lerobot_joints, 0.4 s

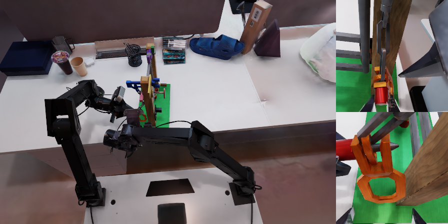R joints 70 134 114 -61 54 69, 281 108 80, 78 -18 -60, -11 -98 16, 52. L joints -1 117 83 -80 68 104, 325 140 121, -17 -93 -33, -97 10 21, 11. Camera -145 8 863, 52 -3 -85, -8 -100 -2
{"right_j1.pos": 70.3, "right_j2.pos": 133.8, "right_j3.pos": 113.6, "right_j4.pos": -61.2, "right_j5.pos": 54.4, "right_j6.pos": 68.9, "right_grip.pos": 60, "left_j1.pos": -1.3, "left_j2.pos": 116.9, "left_j3.pos": 83.0, "left_j4.pos": -79.7, "left_j5.pos": 67.6, "left_j6.pos": 104.4, "left_grip.pos": 13}

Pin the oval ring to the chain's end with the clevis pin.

{"right_j1.pos": 73.5, "right_j2.pos": 133.8, "right_j3.pos": 117.7, "right_j4.pos": -73.8, "right_j5.pos": 53.6, "right_j6.pos": 75.9, "right_grip.pos": 60, "left_j1.pos": 1.8, "left_j2.pos": 102.9, "left_j3.pos": 64.6, "left_j4.pos": -28.9, "left_j5.pos": 69.3, "left_j6.pos": 62.9, "left_grip.pos": 0}
